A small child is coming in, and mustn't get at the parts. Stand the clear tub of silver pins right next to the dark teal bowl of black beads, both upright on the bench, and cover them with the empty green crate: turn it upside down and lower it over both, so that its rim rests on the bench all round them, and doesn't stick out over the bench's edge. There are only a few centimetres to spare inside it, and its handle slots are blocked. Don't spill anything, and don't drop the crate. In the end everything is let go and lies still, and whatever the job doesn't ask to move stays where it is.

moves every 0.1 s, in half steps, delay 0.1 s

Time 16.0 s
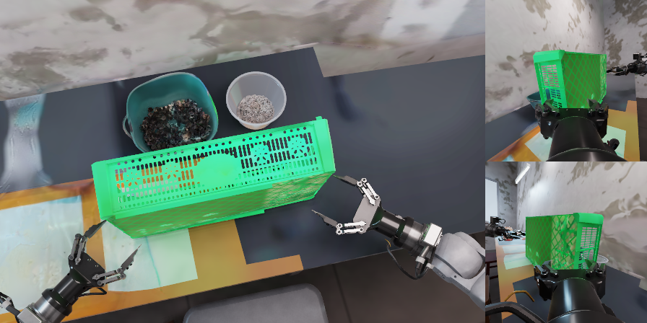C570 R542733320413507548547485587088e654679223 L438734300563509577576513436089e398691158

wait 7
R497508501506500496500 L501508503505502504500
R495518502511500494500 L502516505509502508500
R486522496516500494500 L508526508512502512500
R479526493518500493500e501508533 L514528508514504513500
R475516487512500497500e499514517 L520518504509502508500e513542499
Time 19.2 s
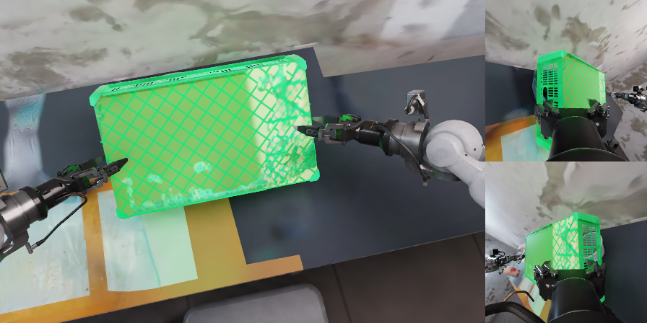C570 R531719353417543535555563554088e650667258 L436717334565542563570435471091e380668198

R487486490 L517492496
R487486490 L517492496
R485486489 L517494496
R485486489 L517494496
R485486489 L517492496
R487486490 L517492496
R485486489 L517494496
R485486489 L517494496
R485486489 L517492496
R485486489 L517492496
R485490500 L514500508
R483496510498496504500 L512506518
R478508532497498503500 L506522537496504498500
R472518549495498502500 L502532555494504498500
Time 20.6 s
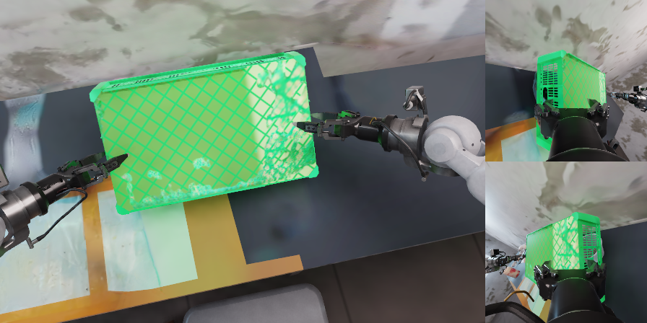C570 R531719357417543535555564554088e648665262 L435719338565542563570435471091e380665203

R470524559495496502500 L499540567493504497500
R471526564493496501500 L500546570493504495500
R472532564493496501500 L502548571493504497500
R472534564493496501500 L500550570491502496500e527482614
R475540553493498501500 L504546563493502495500e530492602
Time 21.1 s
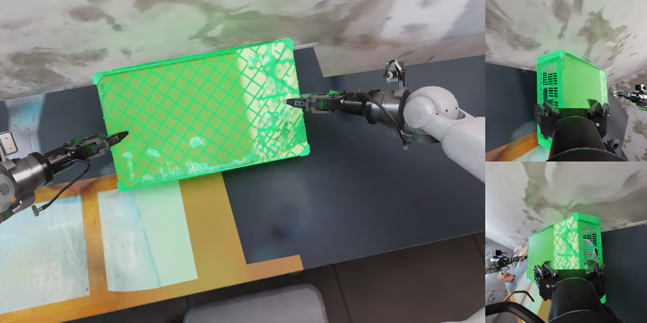C570 R527728374417545532556566550088e637659280 L431730356566545561570433475091e383657227

R476544542491498501500 L505554548493504497500
R477540523493496501500 L509550530493504497500
R479534513495496502500 L510542522493502497500
R483522508e474500526 L513526516
R485516504497498503500e476496520 L514518513
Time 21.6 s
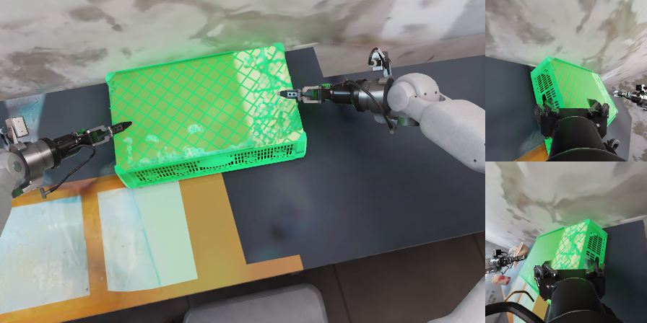C570 R525740384417548530556569546088e627660292 L429743366566548558569430479091e388658245

R494512499 L507514505
R501510498 L500516500
R513510501 L488514497e511498520
R522510505 L477510499e510496517
R523506508 L474508500
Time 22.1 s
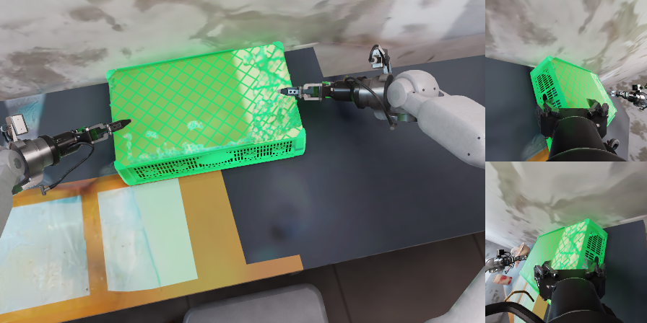C570 R526741386417547528555570546088e625660294 L428744367568546557567429478089e390659248

R517504505 L480504502
R510504502 L492508499
R506504501e497494503 L496508498
R503504497e497492503 L499508497
L501508498
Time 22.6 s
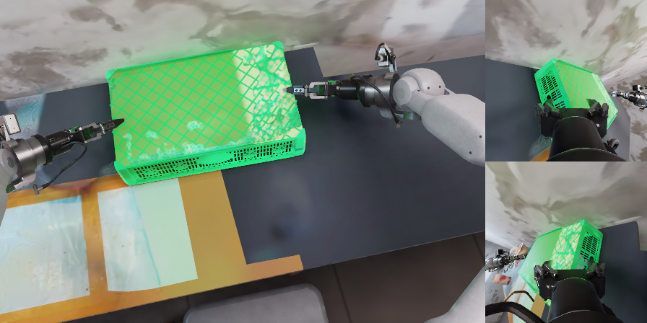C570 R529742387417548528555570546088e624660294 L425744367568546557567430478089e390659249

L501508498
L501506498
L499504497
hold
hold
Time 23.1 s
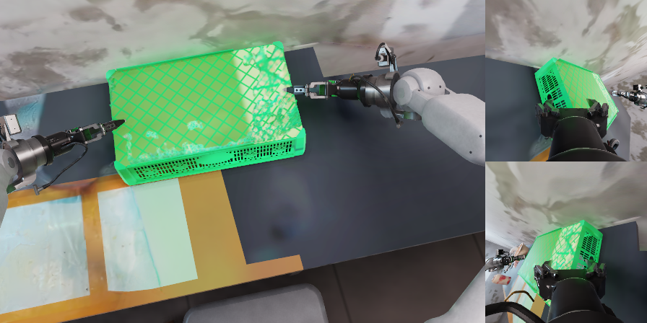C570 R529742387417548528555570546088e625659293 L425745367568547557567430478089e390659248

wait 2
R510492491504500502500 L493494486502500501500
R523486482508500501500 L485486474506500501500
R551470461516500503500 L467466449516500503500
R567458446524500504500 L460452426524500504500
R573452438525500507500 L455444418527498503500
R565450434525500507500 L460444415527500503500
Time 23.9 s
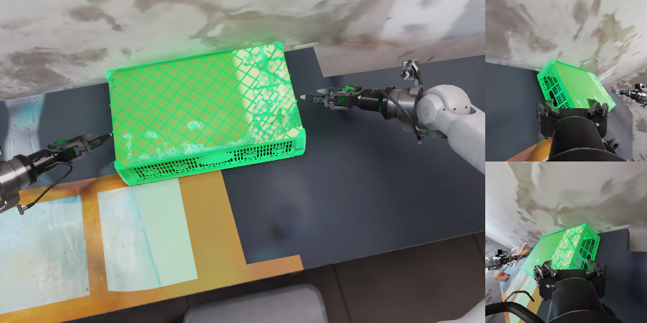C570 R542734377416540535554562557088e637660279 L416738352566541564570437468089e384658232

R548462453519500506500 L474454439522500501500
R529474467511500505500 L483468462515500500500
R513486486 L496482483506502501500
R504496495 L497490497
L502494501
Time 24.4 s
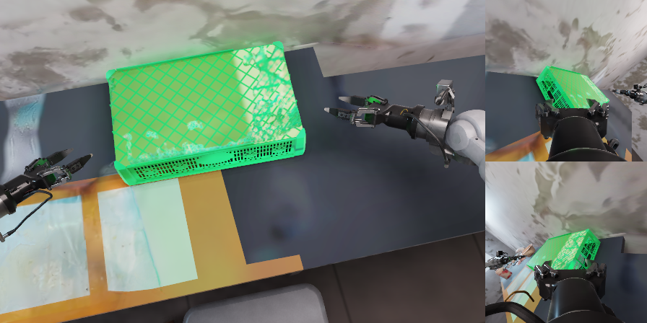C570 R550728370415534540552558563088e647664264 L411732343565534567571441461089e381660215

L501496503
L501496503
L501496503
hold
hold
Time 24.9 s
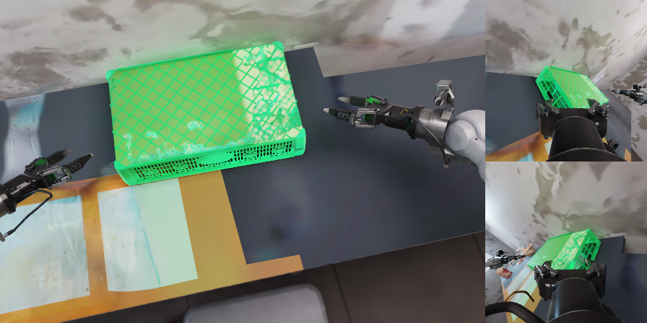C570 R550728370415534539552558563088e647664264 L411731343566534567571441461089e381660215

hold
hold
hold
hold
hold
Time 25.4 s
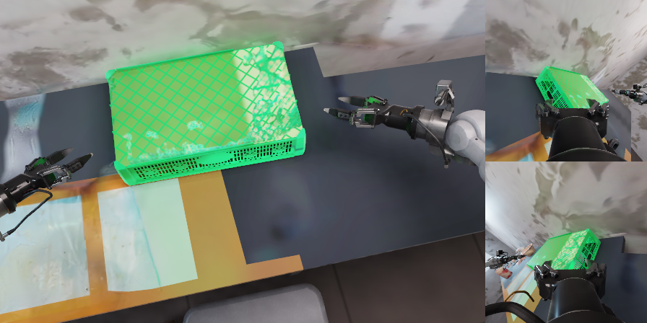C570 R550728370415534539552558563088e647664264 L411731343566534567571441461089e381660215

hold
hold
hold
hold
hold
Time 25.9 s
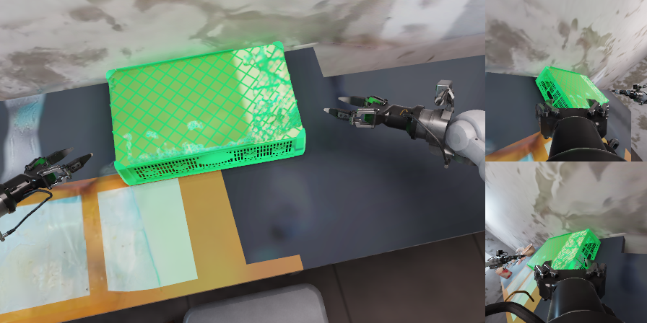C570 R550728370415534539552558563088e647664264 L411731343566534567571441461089e381660215

done
